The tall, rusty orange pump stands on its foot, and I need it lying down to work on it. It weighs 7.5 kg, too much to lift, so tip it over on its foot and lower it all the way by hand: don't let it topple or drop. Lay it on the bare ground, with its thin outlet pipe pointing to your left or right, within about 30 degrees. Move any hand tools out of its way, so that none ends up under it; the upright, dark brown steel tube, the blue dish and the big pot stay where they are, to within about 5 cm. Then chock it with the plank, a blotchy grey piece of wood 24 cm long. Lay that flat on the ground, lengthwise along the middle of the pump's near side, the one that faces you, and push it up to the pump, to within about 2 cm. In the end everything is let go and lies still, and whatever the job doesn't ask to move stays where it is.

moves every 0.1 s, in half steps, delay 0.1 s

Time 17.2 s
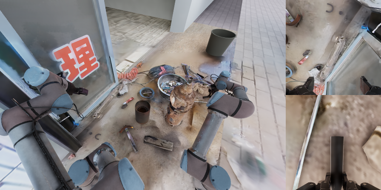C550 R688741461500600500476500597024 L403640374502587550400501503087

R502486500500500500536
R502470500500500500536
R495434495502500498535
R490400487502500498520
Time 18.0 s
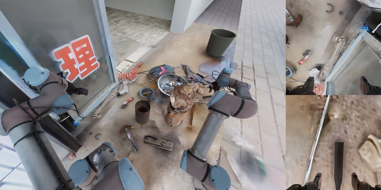C550 R685727458503600501475499597060 L403640374502587550400501503087

R396342387519484474500
R387346376521482471500
R382348371521482469500
R380348369521480469500
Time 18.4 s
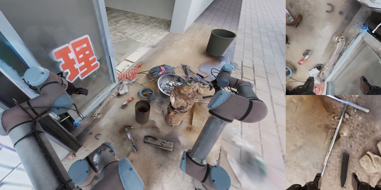C550 R674708446513599509469495595060 L403640374502587550400501503087

R380350367521480469500
R380350367523480469500
R380350367522480467500
R380352367522480467500
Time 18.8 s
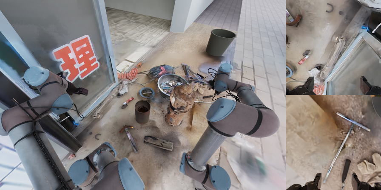C550 R659690431524595519460492591060 L403640374502587550400501503087

R380352367522480467500
R380352367521482469500
R380352367521482469500
R380352367521482469500
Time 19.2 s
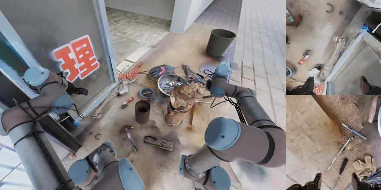C550 R645672415534589530451490587060 L403640374502587550400501503087

R380352367521480469500
R380350367523480469500
R382350367523480469500
R382352367521480469500
